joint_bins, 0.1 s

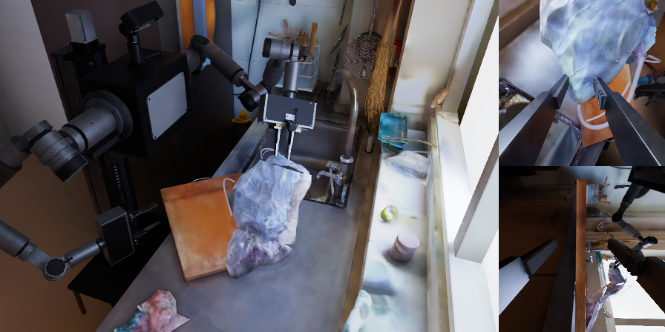R joints 44 -62 -91 -99 134 64 137, 112 -189 13, 44 90 -1, 1 1 100, 70. L joints -156 -111 125 -76 -47 103 -16, 467 -38 209, 8 -55 -83, -79 -54 29, 30. Camera 701 -946 822, -28 78 -56, 94 34 0

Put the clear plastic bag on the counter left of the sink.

128 128 128 128 128 128 128 195 128 131 119 109 126 143 122 56
